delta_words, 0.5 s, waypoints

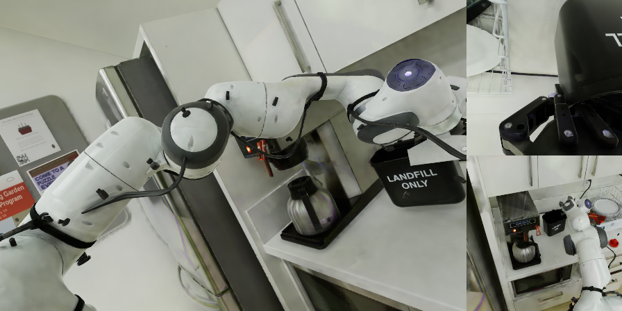R 477 307 638, 46 71 53, -71 -5 70, 6. Camera 472, -6 11 99, 89 45 0

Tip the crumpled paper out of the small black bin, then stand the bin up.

R left 8 up 3 near 1 tipleft 1 close 6
